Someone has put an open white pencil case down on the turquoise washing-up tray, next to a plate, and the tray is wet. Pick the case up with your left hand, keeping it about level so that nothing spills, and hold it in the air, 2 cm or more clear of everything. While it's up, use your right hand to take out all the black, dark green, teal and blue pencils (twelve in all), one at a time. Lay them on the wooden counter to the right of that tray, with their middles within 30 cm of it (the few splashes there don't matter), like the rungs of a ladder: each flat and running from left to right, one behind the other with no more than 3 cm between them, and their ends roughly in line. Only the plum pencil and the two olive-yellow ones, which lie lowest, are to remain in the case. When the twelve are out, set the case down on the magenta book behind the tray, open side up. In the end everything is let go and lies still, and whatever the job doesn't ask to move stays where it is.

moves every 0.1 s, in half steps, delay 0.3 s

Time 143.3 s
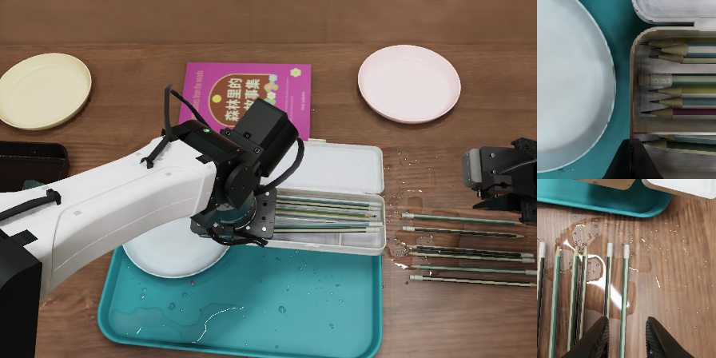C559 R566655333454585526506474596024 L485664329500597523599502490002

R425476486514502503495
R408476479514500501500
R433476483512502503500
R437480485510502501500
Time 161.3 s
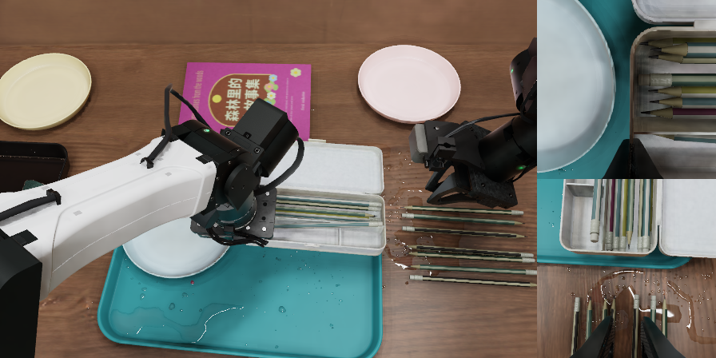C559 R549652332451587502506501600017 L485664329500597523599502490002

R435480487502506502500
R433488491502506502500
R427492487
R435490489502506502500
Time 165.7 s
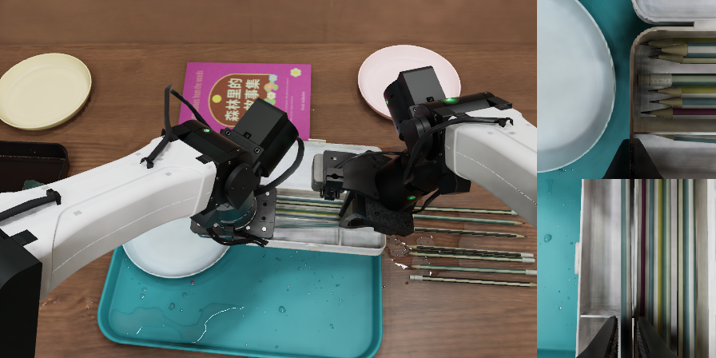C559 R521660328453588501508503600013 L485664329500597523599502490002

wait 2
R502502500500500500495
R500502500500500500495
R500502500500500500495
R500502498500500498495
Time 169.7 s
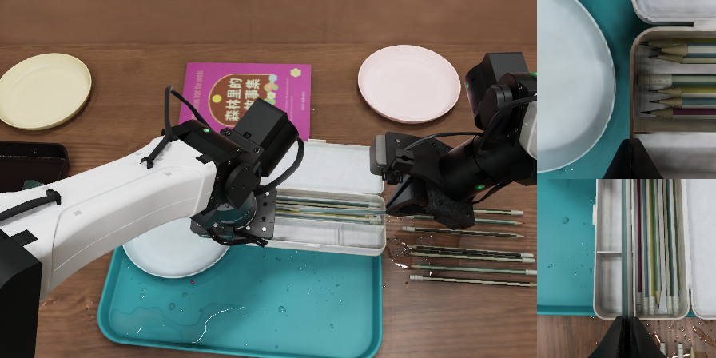C559 R535650326445584503511504599005 L485664329500597523599502489002

hold
R530498502
R561500506
R581502510
R555508508
R551510512502492502500
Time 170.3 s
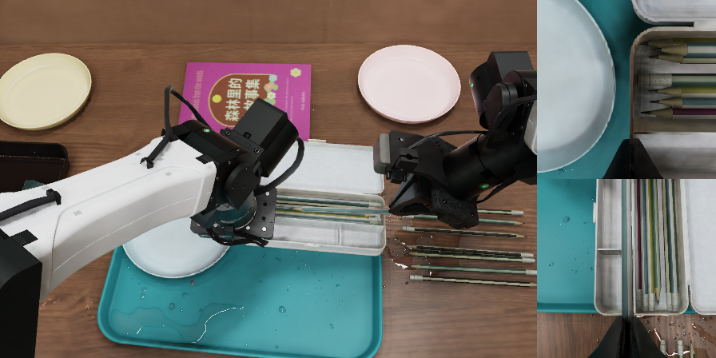C559 R536650326445584503511504599005 L485664329500597523599502489002

R560510520502492502500
R576512528504494502500
R551512518504494500500
R550510522502492500500
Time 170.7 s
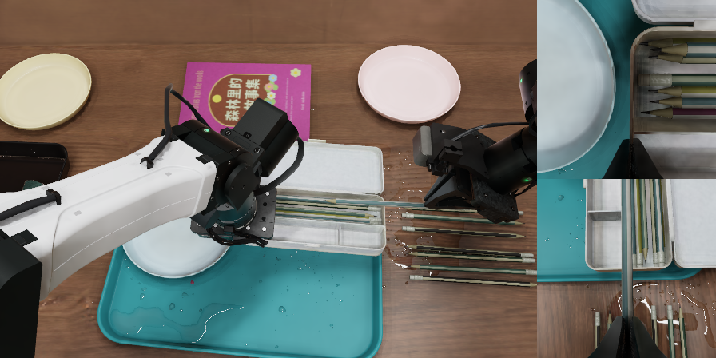C559 R549649328445583504513504599005 L485664329500597523599502489002

R556510526500494500500
R575518537
R552518522
R550524524502494500500
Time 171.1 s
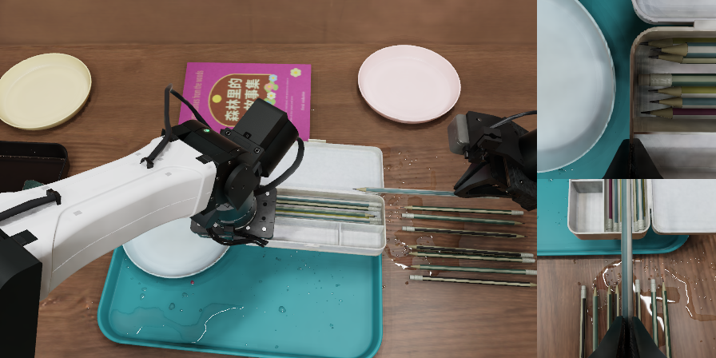C559 R558649331444583504512503599005 L485664329500597523599502489002

R554528528500494500500
R569536539
R548532525
R536548521498494498500
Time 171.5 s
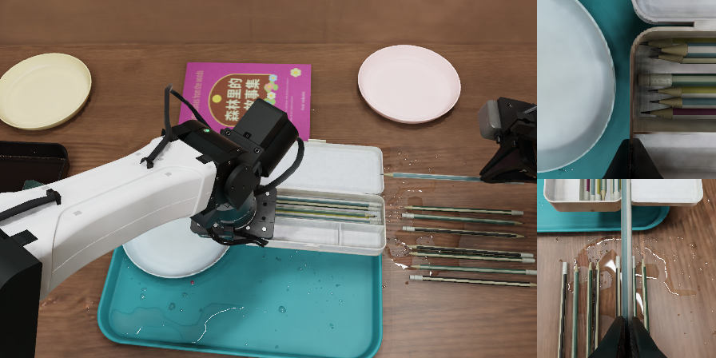C559 R569650338443582506512501599005 L485664329500597523599502489002

R532562520498494498500
R540578523
R533594516
R523594512498496498500
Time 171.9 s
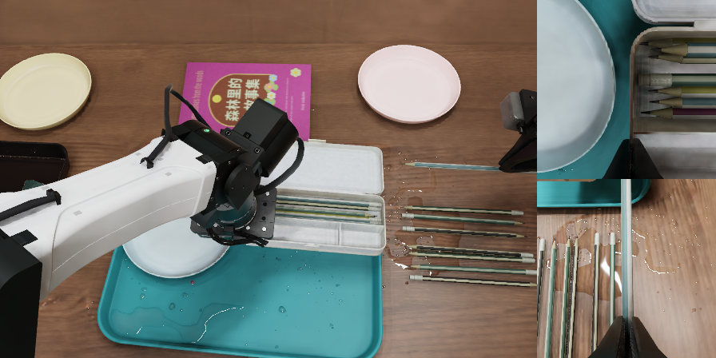C559 R577653343442581507512500599005 L485664329500597523599502489002

R510588503
R504578496494496500500
R499574488492498501500
R497568482490498501500
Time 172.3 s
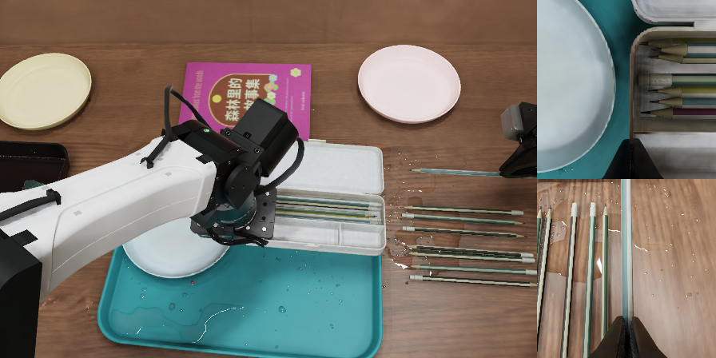C559 R582665348442581507511499599005 L485664329500597523599502489002

R495564480490500503500
R495558480490500503500
R495554480490500503500
R495546480490498501500
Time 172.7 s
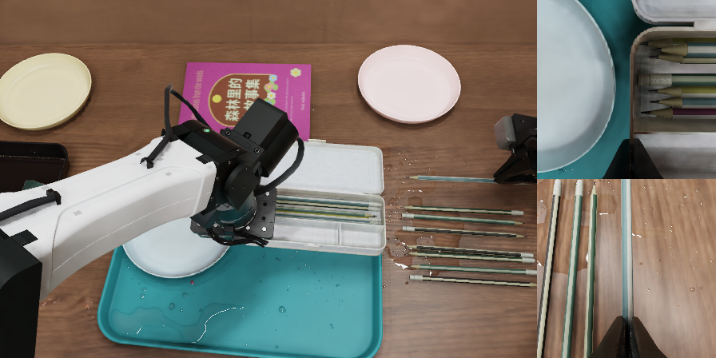C559 R583673350442581508510497599005 L485664329500597523599502489002

R495546480490498501500
R495546480490498501500
R495550480490500501500
R494548478490500501500
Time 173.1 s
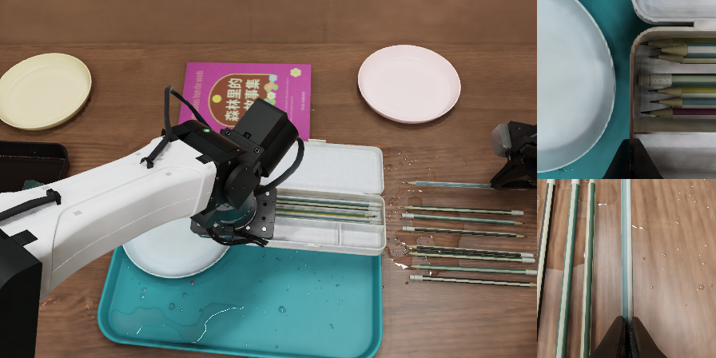C559 R583676349442581508510498599005 L485664329500597523599502489002

R492542479490500503500
R492536479488500503500
R495534480490500501500
R495532480490500501500
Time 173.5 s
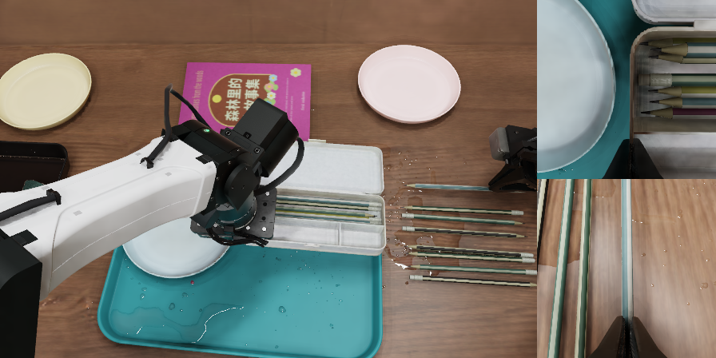C559 R583678350442581508510497599005 L485664329500597523599502490002

R495530480490500501500
R497526484492500501500
R499518490494498500500
R500510494
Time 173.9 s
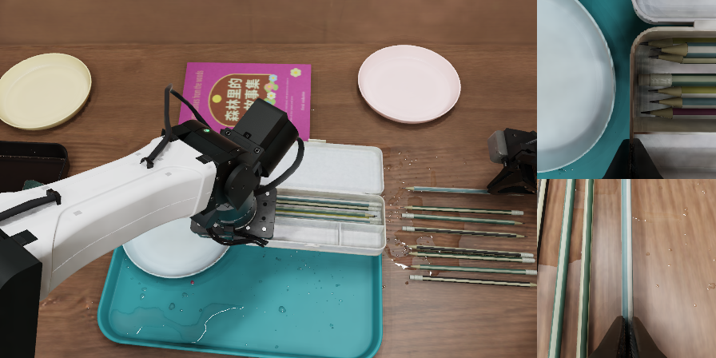C559 R583680349442581507510498599005 L485664329500597523599502490002

hold
hold
hold
hold
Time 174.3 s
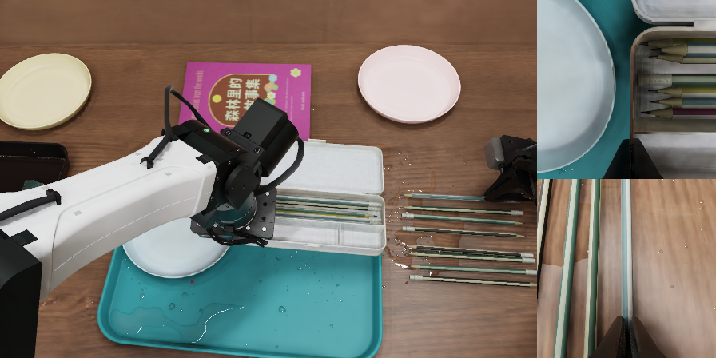C559 R582682347441581505510501599005 L485664329500597523599502490002

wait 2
R502502498498500498514
R502502498498500498510
hold
R500496502
R500496502
R500496502
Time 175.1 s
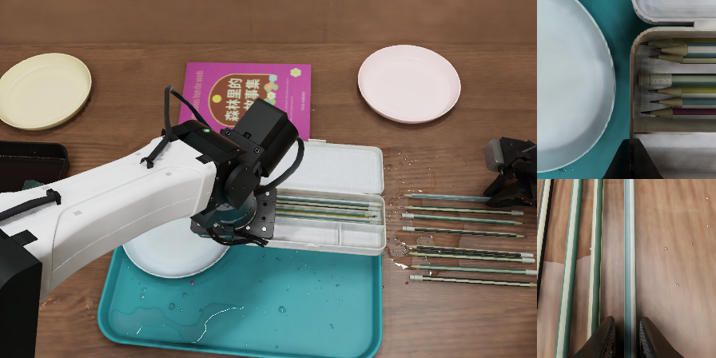C559 R583683347442581504510502600016 L485664329500597523599502490002

R500496502
R502484506504500498500
R505470512508500495500
R507446518514500493500
R512422523521500490500
R503378516527502488511
R490342507533502489511
R453344491535504491506
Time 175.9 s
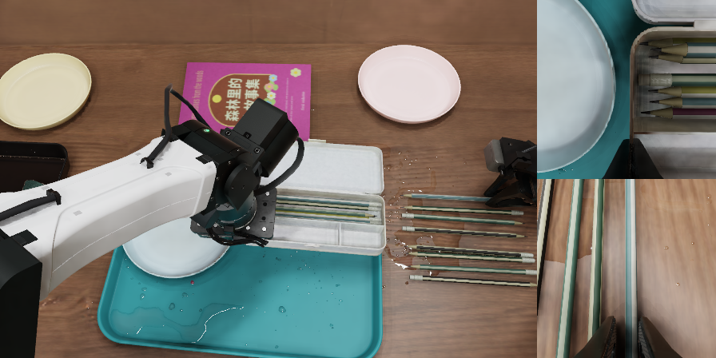C559 R583683347442582504509502600015 L485664329500597523599502490002

R418364480532504496500
R400406479526504500500
R393432486520504503500
R399446485518506505500
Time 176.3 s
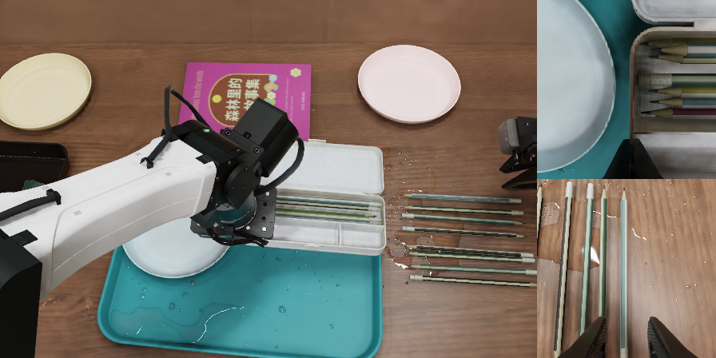C559 R582664346449585516510488599026 L485664329500597523599502490002

R427456489513506507500
R427458489515506507495
R421464492517506507495
R403462485516504505495
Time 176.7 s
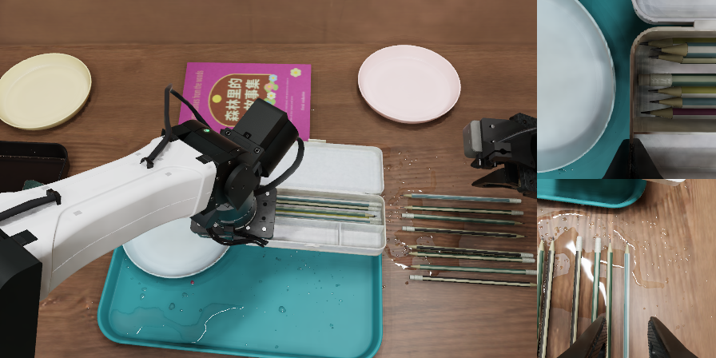C559 R569657343452585523508478597026 L485664329500597523599502490002

R425462490512504505495
R429468489512506505495
R425476490516508503495
R408476483516506503495
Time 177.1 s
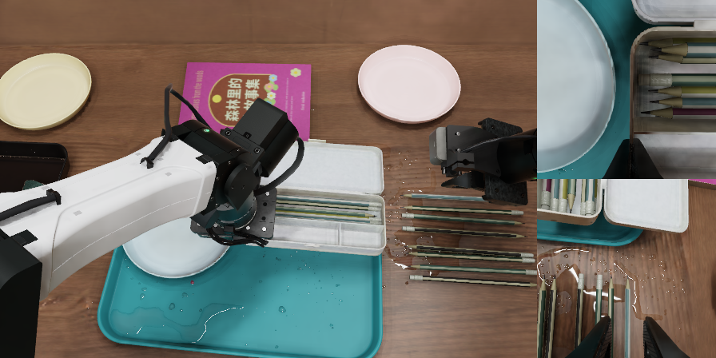C559 R556654341453583529508471595019 L485664329500597523599502490002

R431474485510506503495
R435478487510508503500
R427484491512508503500
R411486485514506503500
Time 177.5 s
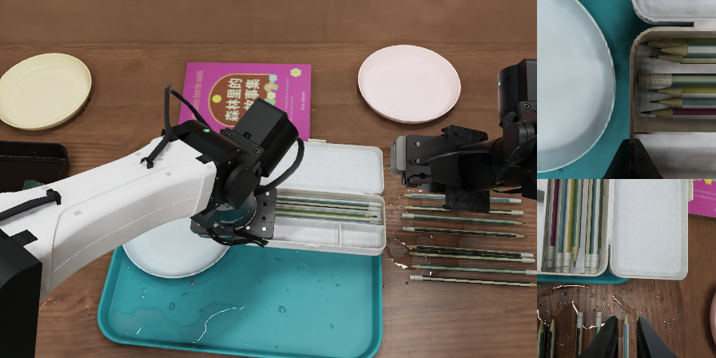C559 R545654340454582535508464593013 L485664329500597523599502490002

R435484487510506503500
R441494490506508504500
R442500496504508506500
R433504493502504506500
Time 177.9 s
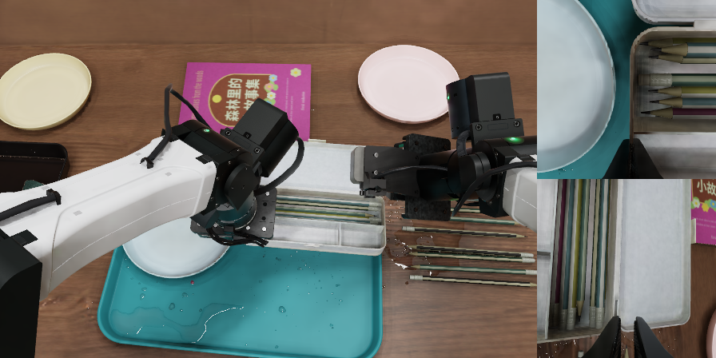C559 R532654338455580540508459591010 L485664329500597523599502490002

R443508492500504506500
R462508495500504504500
R471514494498504504500
R474514496
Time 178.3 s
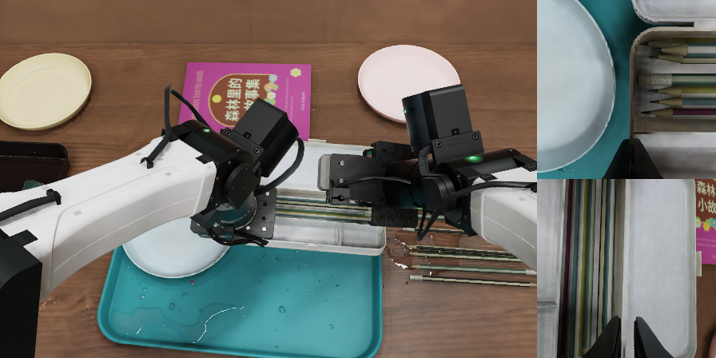C559 R523655338456579543509456589010 L485664329500597523599502490002

R474514496
R475514494
R478510496
R479510494
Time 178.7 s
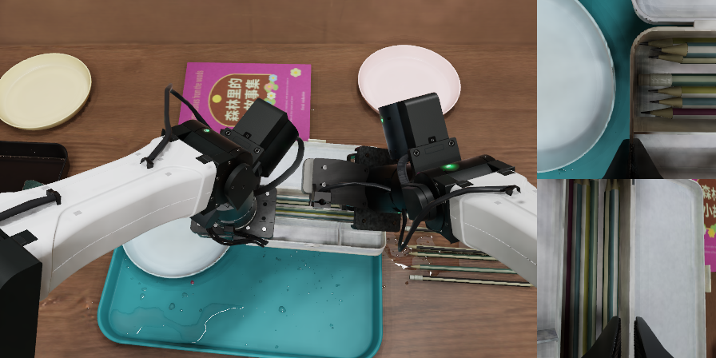C559 R519658338457579543510456589010 L485664329500597523599502490002

R479510494
R481510493
R483506493
R485500493
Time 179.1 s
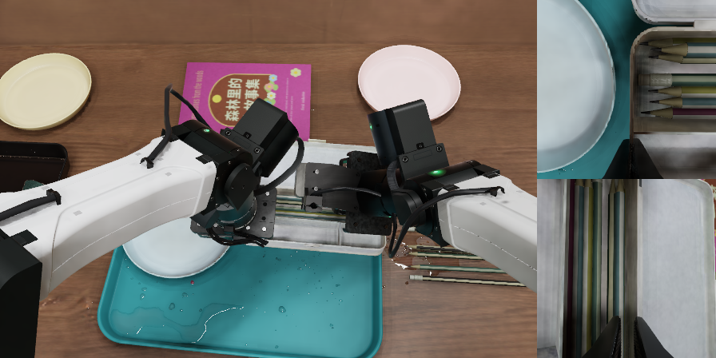C559 R517660338458579544510457589010 L485664329500597523599502490002

R488496495500498506500
R488494495502498506500
R488494495502498506500
R488494495502498506500
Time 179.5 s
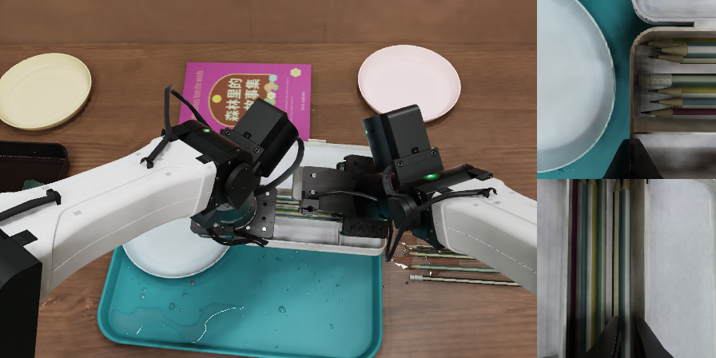C559 R517662338458580543511457590010 L485664329500597523599502490002

R487492493
R490490495
R492490499
R494490500
R496490500
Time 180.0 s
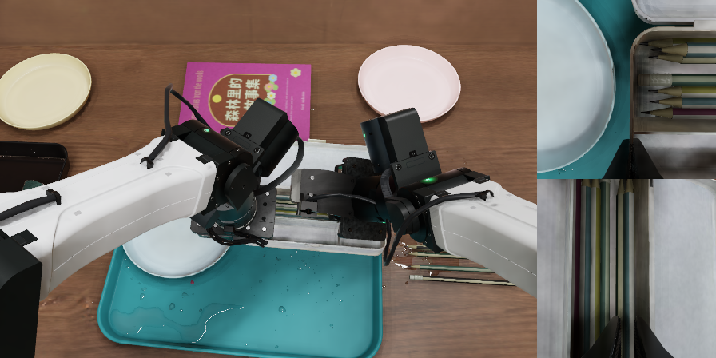C559 R516663338457579543511457590010 L485664329500597523599502490002

R498490498
R498492500
R500496500
hold
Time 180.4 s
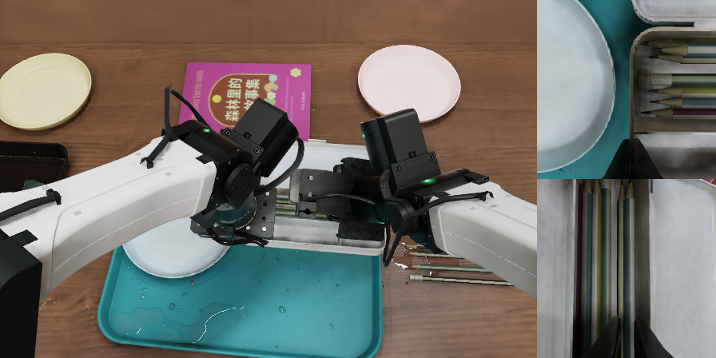C559 R515662338456579543511457590010 L485664329500597523599502490002

hold
R500504504
R498508506
R499514508
R499520508
R498526506
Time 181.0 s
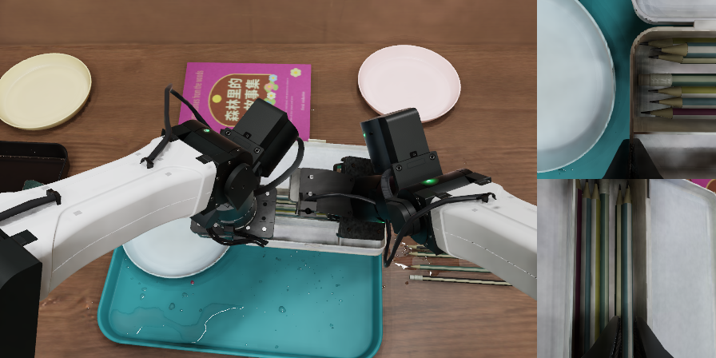C559 R515661338455578544511456589010 L485664329500597523599502490002

R498530504
R500526502
R500522502
R500520502
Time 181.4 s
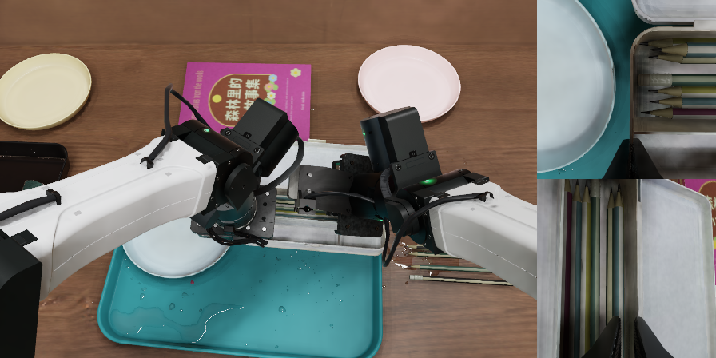C559 R514661339455577545511454588010 L485664329500597523599502490002

R500520500
R500518500
R500518500
R500514500
R500508502
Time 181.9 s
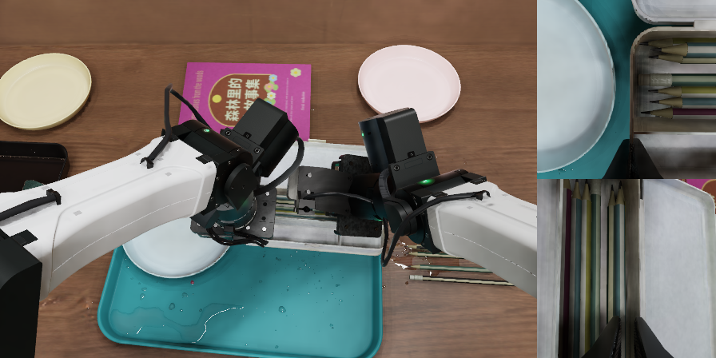C559 R514662339455577545511455588010 L485664329500597523599502490002

hold
hold
R500496504
R500496504
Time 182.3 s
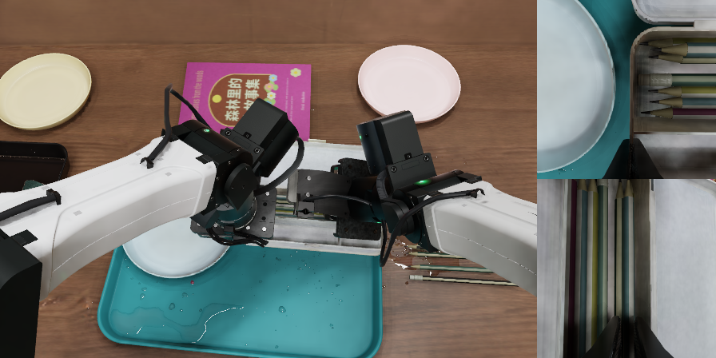C559 R514665339456578543511457589010 L485664329500597523599502490002

R500496504
R500496504
R500496504
R500496504
R500496504
R500496504
R500496504
R500496502
R500496502
hold
R498502504
R498506504
R498508504
R500506502
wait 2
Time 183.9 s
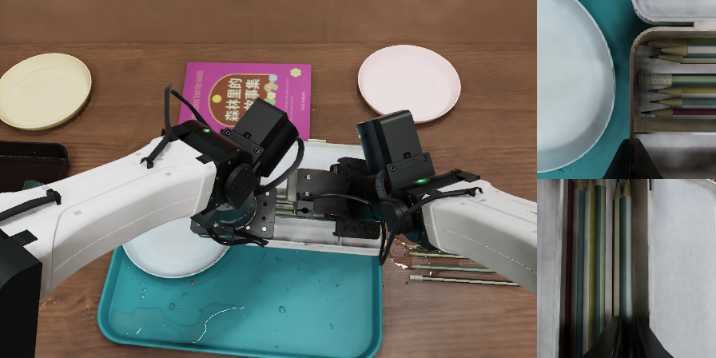C559 R514665339455578544511456589010 L485664329500597523599502490002

hold
R500504502
R500504502500500500495
R500504500500500500495
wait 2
